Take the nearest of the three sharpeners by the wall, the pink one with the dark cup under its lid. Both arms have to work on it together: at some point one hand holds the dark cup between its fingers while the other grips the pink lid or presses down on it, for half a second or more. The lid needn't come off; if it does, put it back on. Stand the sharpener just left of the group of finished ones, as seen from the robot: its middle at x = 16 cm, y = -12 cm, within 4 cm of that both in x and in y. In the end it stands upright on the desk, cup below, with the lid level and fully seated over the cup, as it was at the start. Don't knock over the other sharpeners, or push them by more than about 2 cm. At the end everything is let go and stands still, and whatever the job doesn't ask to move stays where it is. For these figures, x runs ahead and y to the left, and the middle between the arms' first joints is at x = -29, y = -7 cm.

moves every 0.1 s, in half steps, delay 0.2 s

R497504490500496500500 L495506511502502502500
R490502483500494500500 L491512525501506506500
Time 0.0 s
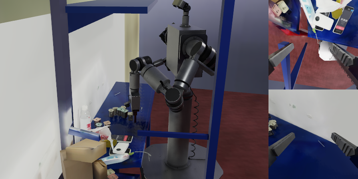C519 R500660813408538491480473594078e632621824 L501657590499600502490498599078e547612555

R484508460498486498491 L480526550502514514500e500500498
R478516439496478496491e449520583 L472538573506520519500e500506502
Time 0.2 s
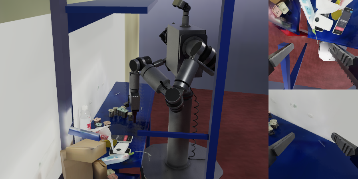C519 R500661812408538490478473594078e632622825 L500658590498600502490498600078e547612555

R471524418497470494487e420528606 L464546591507524525500
R466528404501464492489 L458554606509528529500
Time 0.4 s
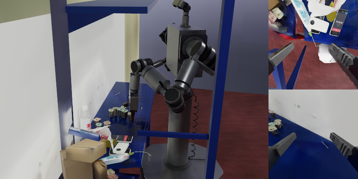C519 R499663806410540483472475593071e628624831 L497661597492600503497496600078e547613556

R465530398497464492486 L458558612509528529500
R465530398497464492489 L457558614509528529500
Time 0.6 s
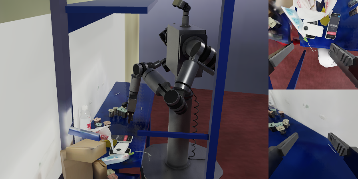C519 R495667793415543469457477587060e616628844 L491668609479597508509493599078e548618560

R463528397497464492486 L458556612511530531494
R461528397497464494488 L460554612511530531495e537572562
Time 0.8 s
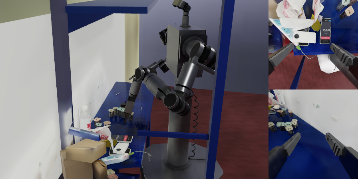C519 R493671782422546457444481581051e602631852 L486674621470594514520492598078e549624564

R461528397495464493485 L463552603512534538500e557574552
R461528397495464491488 L466548595515538544500
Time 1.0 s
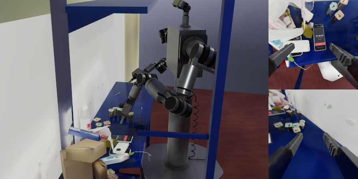C519 R489676770431548447433484573040e587634855 L481680632460589521533492594073e553631570

R461528399495464491486 L467550583511528531495
R461526399495464493489 L467550579506518517495
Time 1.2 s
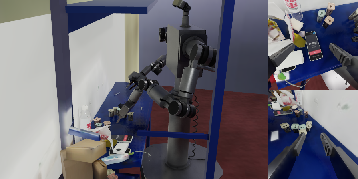C519 R487680759441550437423489563030e571635856 L477685643450580532547494588073e558637574

R461524399495464493487 L461548580504514515495e506532577
R459524399495464491489 L457554578504512515500e507530583
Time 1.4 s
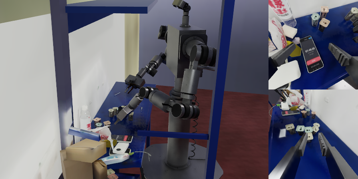C519 R484684748452551428415493552020e555633853 L473691650447576537553496585069e560640579

R463518414497470494492 L462556572507512513500
R468510428496476496500 L459550562507512513500
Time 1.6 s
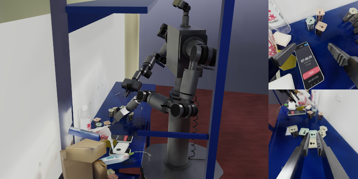C519 R481688737465551422408497539010e539630848 L469698658445573540557498582066e559642586

R481506450496484498495 L469534543505510511500
R483496470498490500500 L481520528503508508500
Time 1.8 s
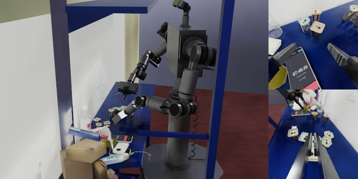C519 R478690731471551419406499533004e530627843 L466703662444571543560499580066e559643590

R491498487 L491508513e502504522
R492494497 L499500508e506506515
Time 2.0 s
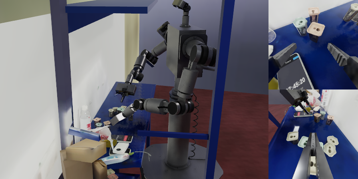C519 R477691726476551417404500528000e524625839 L463706666443568546563500578066e557643594

R494492501 L501498508
R494494501 L501498506
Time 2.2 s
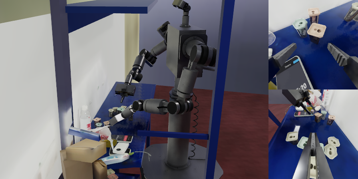C519 R476691725477551417404500527000e522624837 L461706666442567547564501577066e557643596

R494494501 L502496504
R494494501 L502496504
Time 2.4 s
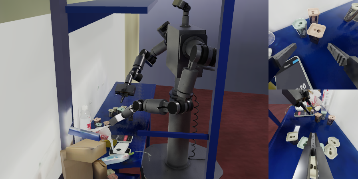C519 R476691725477551417404500527000e522624837 L462706666442567547564501577066e557644596

R496496502
hold
hold
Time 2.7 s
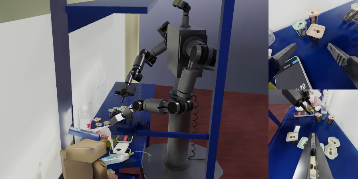C519 R476691725477551417404500527000e522624837 L462706667442567547564501577066e556643596

hold
L496506504500508498495
L491512509500516498495
L480520516500526500500
L476528521500534500500
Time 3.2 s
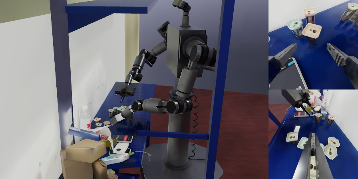C519 R476691725477551417404500527000e522624837 L461708669446567551568499573062e552640595

L470522517500518502500e421436538
L468524519e460468568
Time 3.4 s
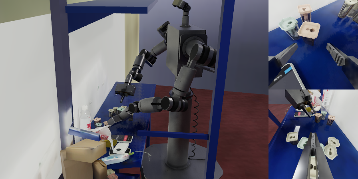C519 R476691725477551417404500527000e522624837 L461711671453568557577500564062e543634595

L479516524
L489512523504498496500
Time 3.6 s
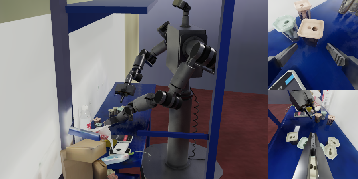C519 R476691725477551417404500527000e522624837 L457714672453568557579502561062e538629600

L493508513
L499502512
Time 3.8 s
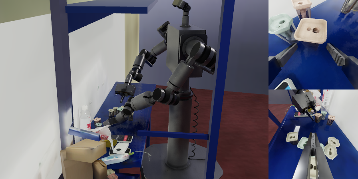C519 R476691725477551417404500527000e522624837 L456716673454568557579502562062e537629605

L498500504500498500460
L498500504500500500460
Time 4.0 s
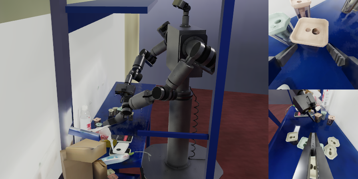C519 R476691725477551417404500527000e522624837 L455717675454567558578500562062e537628610

L500500502500500500460
L500500500502498498461
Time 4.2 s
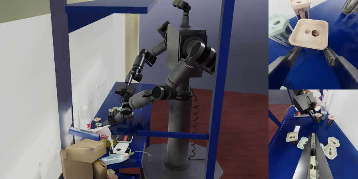C519 R476691725477551417404500527000e522624837 L455716676454567558578500562040e536627611

L500500500500502500461
L500500500500500500461
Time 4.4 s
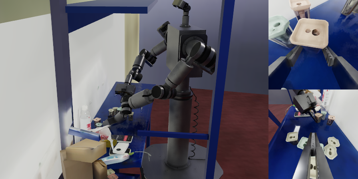C519 R476691725477551417404500527000e522624837 L455716676454567558578500562040e536627612

hold
hold
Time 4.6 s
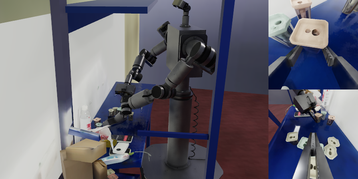C519 R476691725477551417404500527000e522624837 L455716675454567558578500562040e536627612

hold
hold
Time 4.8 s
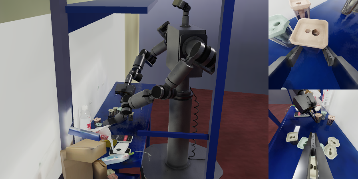C519 R476691725477551417404500527000e522624837 L455716675454567558578500562040e536627612

hold
hold
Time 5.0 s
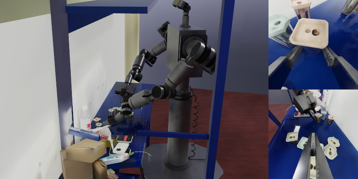C519 R476691725477551417404500527000e522624837 L455716675454567558578500562040e536627612

R500500496 L505488494
R499502492 L509476491
R496504485 L526480501
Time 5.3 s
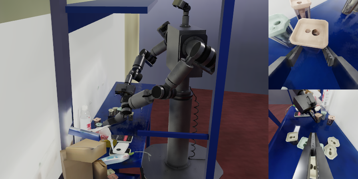C519 R476691725477551417404500527000e522624837 L454714676453567558577499564040e536628608

R494504477 L530478517e545544473
R494504465 L537488550498502504490e566560523
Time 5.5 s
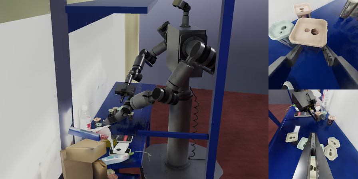C519 R476691724477551417404500527000e522624836 L456712675454567558577498564040e538630602

R491506457 L542502573500496500490
R491506455 L547502590500496500490
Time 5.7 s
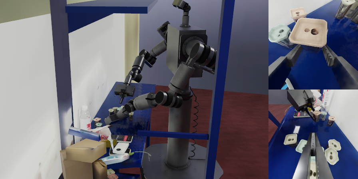C519 R475691720477550417404500527000e521625832 L460711679453567557578501563040e544635603

R493506457 L547500590
R494506463 L541500583500496500490
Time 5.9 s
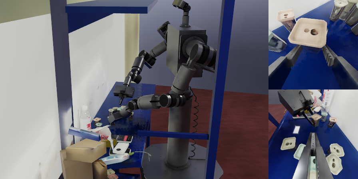C519 R473692716477551417404500527000e520626828 L465711688452567556577500564040e550639610

R493504469 L536498574
R496502479 L526506555
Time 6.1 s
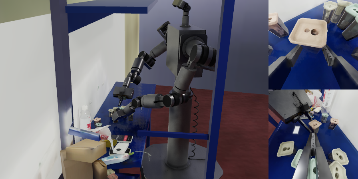C519 R473693713477551417404500527000e519626825 L468711695452567556576501565040e553641616

R499500488 L516514540
R499512490 L504518523
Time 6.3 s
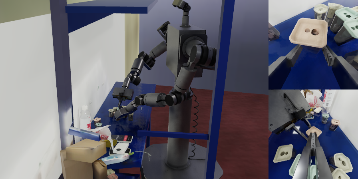C519 R472693709477551417404500527000e519626822 L472711704451567556576501565040e557641624

R497524490 L496522514e473484505
R501532494 L496518504
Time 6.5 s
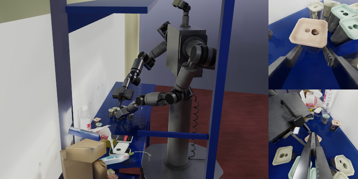C519 R471694709476551417404500527000e519627820 L474714707452567556576499566040e556640627

R502534498 L498512500
R502528498 L498506500
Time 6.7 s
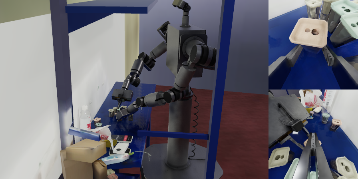C519 R471696708476551417404500527000e519628818 L473715707452567556575499566040e554639627

R502518498
R502508498
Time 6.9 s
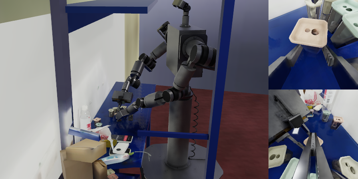C519 R471700708477551417404500527000e521629816 L472716708451567556575500566040e553638627

hold
hold
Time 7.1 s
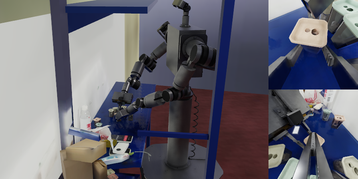C519 R471701708477551417404500527000e521630815 L472716708451567556576500566040e552638627

hold
R498506498
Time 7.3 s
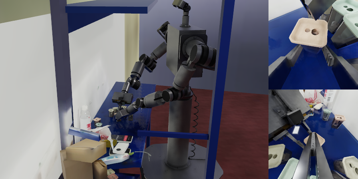C519 R471701708477551417404500527000e521630814 L472716708451567556576500566040e552638627

R496512498
R496514498
R498514496
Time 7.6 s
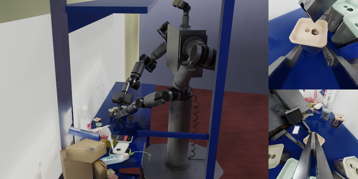C519 R471703708477551417404500527000e522630813 L472716708451567556576500566040e552638627

R498512498
R500508502
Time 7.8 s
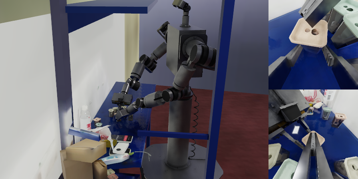C519 R470704708477551417404500527000e522631811 L472716708451567556576500566040e552638627

R499506506
R499508508
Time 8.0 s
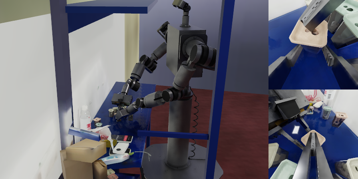C519 R470705707477550417404500527000e522631811 L472716708451567556576500566040e552638627

R499504506
hold
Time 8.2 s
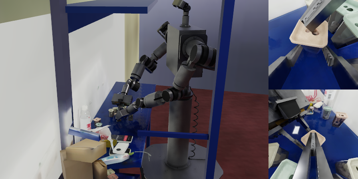C519 R471705708477550416404500526000e522631811 L472716708451567556575500566040e552638627

hold
hold
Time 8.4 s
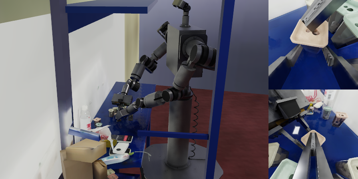C519 R471705708477550416404500527000e523631811 L472716708451567556575500566040e552638627

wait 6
R500498500
R500496500
R498494500 L500500500500498500514
